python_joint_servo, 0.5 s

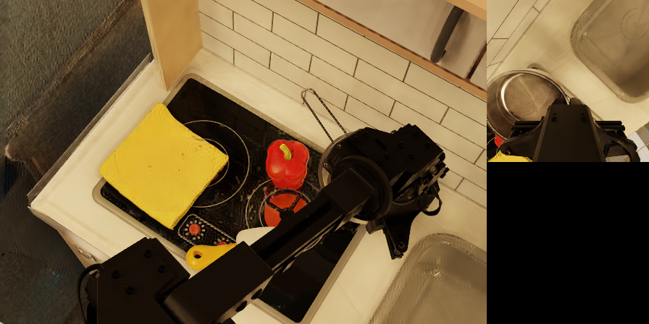R joints -14 26 -1 1 62 31, 368 -97 76, 0 0 -100, -73 -68 -1, 7. Camera 96 -113 765, 34 22 -92, 54 -84 0
arm.servo_j([-0.247, 0.450, -0.019, 0.022, 1.089, 0.543])
arm.gripper.move(0.007)

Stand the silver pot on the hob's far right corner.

arm.servo_j([-0.247, 0.531, 0.016, 0.023, 0.986, 0.546])
arm.gripper.move(0.000)
